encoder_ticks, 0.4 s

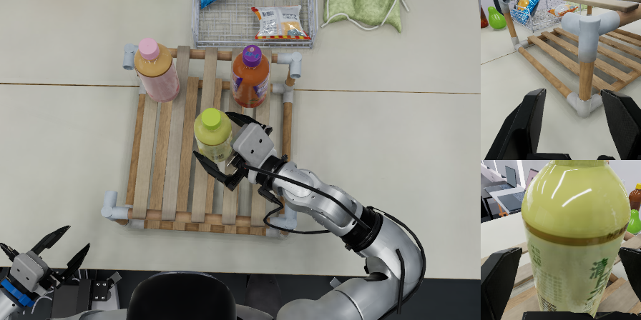R joints -54 -61 31 -30 82 29 -5, 310 -9 244, 58 79 -19, 80 -59 -1, 79. L joints 37 101 -48 0 -69 -90 -19, 151 242 126, 77 -60 -22, -63 -77 -8, 46. Camera 75 -54 947, 26 0 -96, 1 -100 0
1430,1358,2397,1705,2986,2379,1993,79,2473,3194,1505,2047,1261,1019,1833,46

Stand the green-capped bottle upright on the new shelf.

1728,1096,2172,1605,3063,2232,2133,81,2473,3194,1505,2047,1261,1019,1833,46
